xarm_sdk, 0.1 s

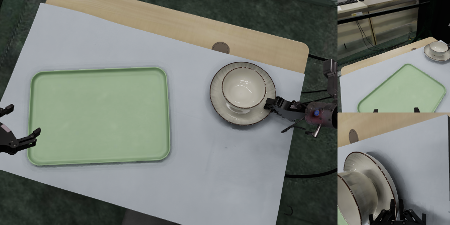R 516 -97 21, 16 61 -77, -14 -76 -63, 7. L 262 429 262, 76 -31 -57, -40 -91 -3, 71. Camera 151 82 1076, 25 7 -96, 27 -96 0
right.set_servo_cartesian([516.0, -96.7, 20.9, -140.7, -2.2, -12.1])
right.set_gripper_position(83)
left.set_servo_cartesian([261.5, 429.0, 261.7, -176.6, -54.8, -26.5])
left.set_gripper_position(850)

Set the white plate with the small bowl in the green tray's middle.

right.set_servo_cartesian([517.3, -97.6, 27.5, -140.7, -2.3, -12.2])
right.set_gripper_position(0)
